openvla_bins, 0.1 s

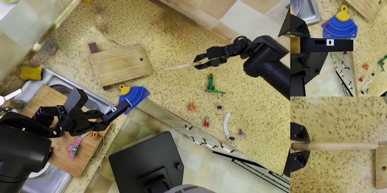R 281 -181 818, -45 7 89, -20 -98 -2, 19. L -165 98 624, 52 8 85, 61 67 -43, 32. Camera 799, 14 -19 -97

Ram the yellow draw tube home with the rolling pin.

132 128 130 124 129 129 0 128 128 128 128 128 128 0
